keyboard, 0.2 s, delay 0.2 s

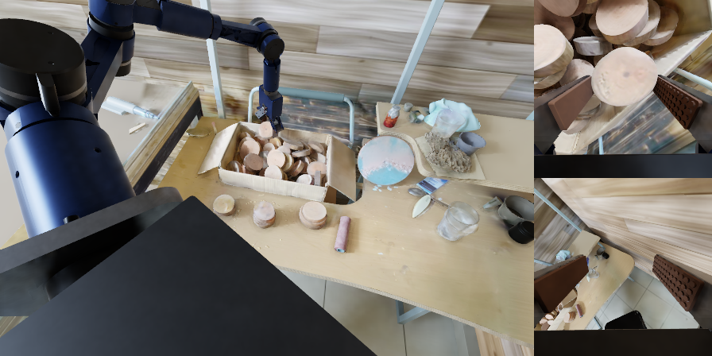R 623 240 -132, 52 64 56, 40 40 -82, 75. L 11 612 749, -1 98 20, -52 -17 84, 71. Base. Head 42 50. Camera 720, 0 77 64, 100 0 0

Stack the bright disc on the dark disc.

L> x14
